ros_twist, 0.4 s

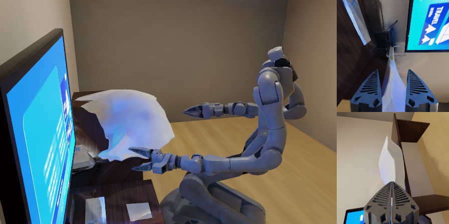R 224 -153 152, 98 14 -15, -15 0 -99, 0. L 351 342 53, 100 2 -9, 9 0 100, 100. Base. Camera -284 1529 792, 33 -88 -34, -94 -35 0

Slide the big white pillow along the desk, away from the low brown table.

right_twist: {linear: {x: 0.000, y: 0.000, z: 0.000}, angular: {x: 0.00, y: 0.00, z: 0.00}}
right_gripper: {position: 0.000}
left_twist: {linear: {x: -0.038, y: 0.018, z: 0.023}, angular: {x: 0.01, y: -0.01, z: 0.01}}
left_gripper: {position: 0.120}
cmd_vel: {linear: {x: 0.000, y: 0.000}, angular: {z: 0.000}}
